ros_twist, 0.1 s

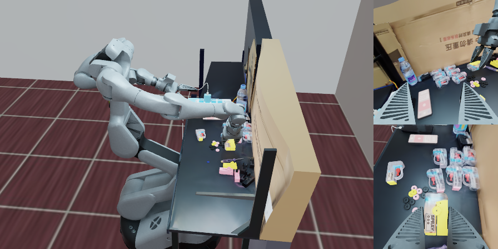R 589 6 64, -6 47 -88, 99 11 0, 58. L 365 250 198, 93 -2 -37, -12 -96 -26, 119. Camera 511 -1551 1239, -9 82 -56, 99 10 0

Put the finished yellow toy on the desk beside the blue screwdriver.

right_twist: {linear: {x: 0.043, y: 0.011, z: 0.001}, angular: {x: 0.03, y: 0.00, z: -0.69}}
right_gripper: {position: 0.018}
left_twist: {linear: {x: 0.000, y: 0.000, z: 0.000}, angular: {x: 0.00, y: 0.00, z: 0.00}}
left_gripper: {position: 0.119}
